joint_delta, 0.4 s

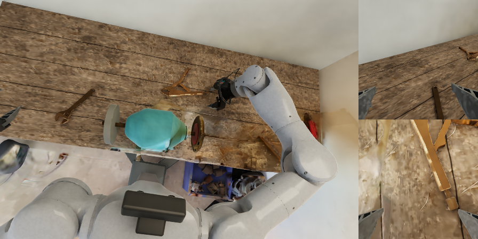R joints 5 -41 -25 -75 42 18 64, 462 -198 59, -3 39 -92, 99 -9 -7, 82. L joints 156 -47 -159 -92 -58 2 -71, 249 499 195, 83 -48 -28, -50 -87 1, 83. Camera 146 28 848, 23 -12 -97, 16 -97 16

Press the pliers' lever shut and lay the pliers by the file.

R524280451562449518507500
